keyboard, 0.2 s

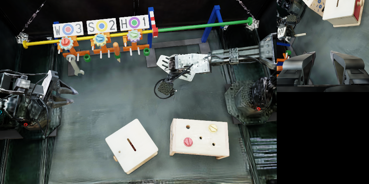R 138 888 457, 3 94 33, 88 13 -46, 15. L -243 752 285, 78 62 -1, -52 64 -57, 29. Camera 1003, -2 93 37, 100 2 0

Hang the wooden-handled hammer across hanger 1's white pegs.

R> a22 r9 s2 i6 q4 l2 x15 L> f1
